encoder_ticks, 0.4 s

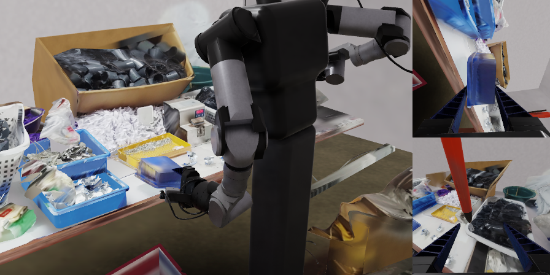R joints 65 -44 -13 -138 4 -17 -47, 245 -316 264, 94 25 -24, 26 -97 -1, 103. L joints 29 27 -36 -72 31 -64 25, 191 232 56, 99 -11 -6, 4 -21 98, 61. Camera -890 1245 816, 63 -68 -38, -74 -68 0
2786,1548,1899,480,2094,1858,1514,103,2376,2355,1638,1232,2396,1322,2330,61

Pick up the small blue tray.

2786,1548,1899,480,2094,1858,1514,103,2396,2287,1716,1205,2342,1365,2616,21
